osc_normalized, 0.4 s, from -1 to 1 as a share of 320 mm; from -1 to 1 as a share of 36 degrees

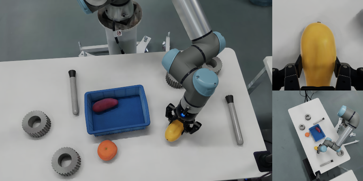R 501 479 36, 22 -6 -97, -26 -96 0, 55. Camera 850 440 966, -42 -17 -89, -39 92 1

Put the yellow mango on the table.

[-0.001, 0.000, -0.033, 0.000, 0.000, 0.000, 0.66]
